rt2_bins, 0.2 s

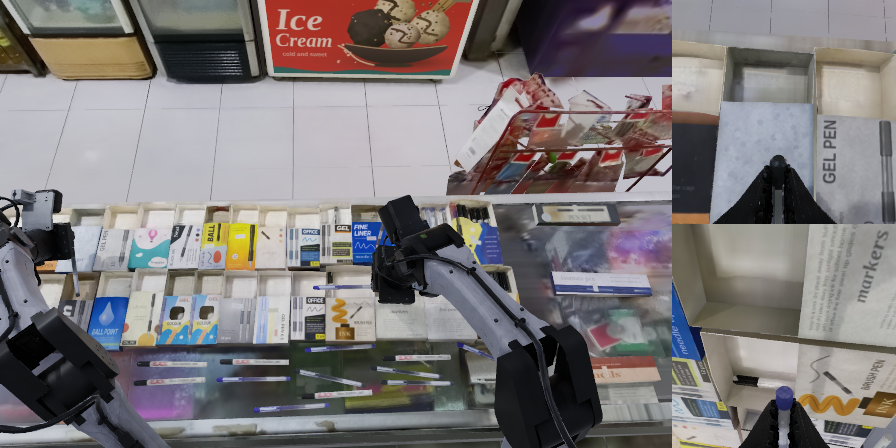R 364 -54 90, 13 27 -95, -99 2 -13, 8. L 487 556 93, 60 -2 -80, 2 -100 4, 8. Camera 40 48 934, 48 -3 -88, -4 -100 1

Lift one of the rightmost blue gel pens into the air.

0 128 128 128 128 128 128 255 128 127 126 128 129 128 255
